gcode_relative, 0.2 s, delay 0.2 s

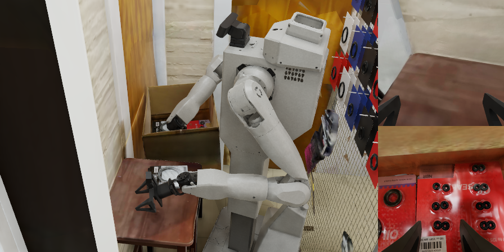R 312 -140 -93, -62 -26 -74, -34 94 -4, 42. L 339 494 89, 82 44 -36, 48 -88 0, 89. Camera -284 1474 1233, 31 -76 -56, -93 -38 0

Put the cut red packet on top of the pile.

T1 G91 G1 X-3.0 Y-1.4 Z-4.6 A0.2 B-0.2 C0.2 S42.8
